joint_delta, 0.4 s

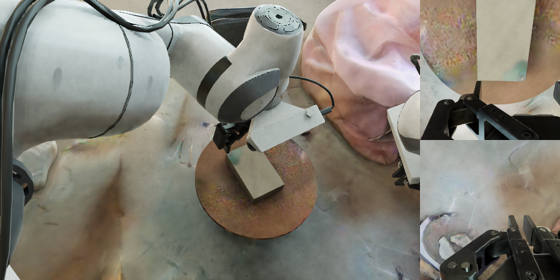R joints -8 -27 -14 -154 -8 126 65, 349 -397 220, 0 2 -100, 99 13 1, 14. L joints -38 0 -2 -131 2 132 -77, 402 -70 199, 3 0 -100, -56 83 -1, 88. Camera -14 -1 859, 53 1 -85, 11 -99 6

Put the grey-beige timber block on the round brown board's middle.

R500500500500500500500499 L548452549526482414616500
